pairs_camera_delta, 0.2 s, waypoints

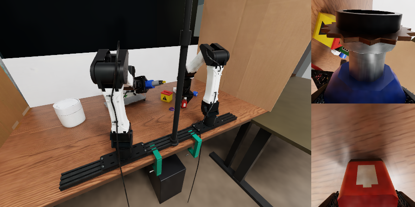R 218 -6 962, 0 86 51, 98 -10 17, 50. L -58 -125 839, 51 -11 85, -12 -99 -6, 54. Camera 528, 0 -86 -51

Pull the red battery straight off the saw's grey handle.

R: position x=-1 y=-3 z=-1 rotation rx=-0.2 ry=+0.0 rz=-0.3 grip=+20 | L: position x=+0 y=+0 z=+0 rotation rx=-0.1 ry=-0.1 rz=+0.3 grip=-13
